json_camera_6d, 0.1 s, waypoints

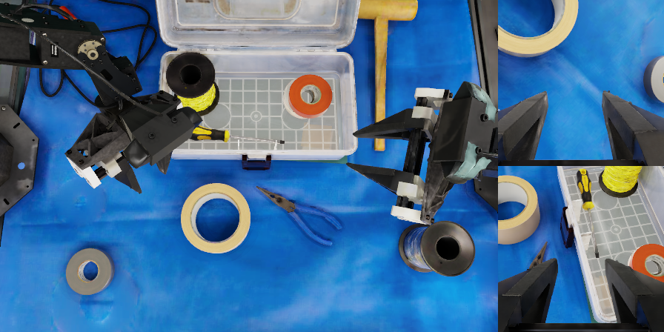R 140 -20 504, -80 -13 58, 24 -96 12, 35. L -141 15 557, 14 70 70, -68 59 -44, 35. Camera 678, 0 -21 -98
{"right": {"position": [0.140, -0.020, 0.504], "rotation": [-0.546, -0.238, -0.804, 0.240, -0.963, 0.122], "gripper": 0.035}, "left": {"position": [-0.141, 0.015, 0.557], "rotation": [0.720, 0.415, -0.557, -0.679, 0.587, -0.440], "gripper": 0.035}}

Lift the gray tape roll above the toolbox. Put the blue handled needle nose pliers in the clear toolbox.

{"right": {"position": [0.100, 0.016, 0.558], "rotation": [-0.773, -0.402, -0.491, 0.389, -0.911, 0.133], "gripper": 0.034}, "left": {"position": [-0.219, 0.098, 0.566], "rotation": [0.448, 0.536, -0.715, -0.886, 0.375, -0.273], "gripper": 0.036}}
